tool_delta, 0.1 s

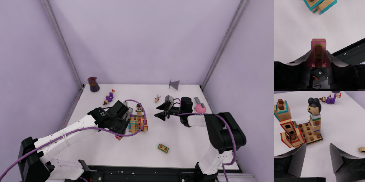R 131 697 491, -94 13 32, 32 -1 95, 57. L -94 669 326, 28 89 35, 85 -6 -52, 31. Camera 825, 0 71 70, 100 1 0

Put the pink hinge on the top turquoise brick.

R500500500500500500500 L548512486479508542469
